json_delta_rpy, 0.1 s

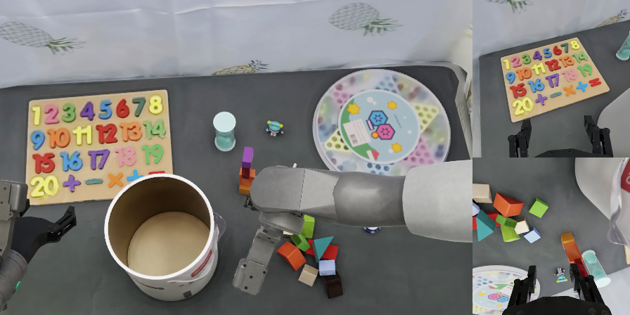R 432 -45 166, 25 3 -97, 40 91 13, 45. L 463 329 195, 77 -21 -61, -26 -96 0, 72. Camera 135 41 1149, 38 -4 -92, -10 -100 0

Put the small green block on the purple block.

{"right": {"position": {"x": -3.6, "y": -2.2, "z": -9.0}, "rotation": {"roll": -0.9, "pitch": -1.3, "yaw": 6.3}, "grip": 0.61}}
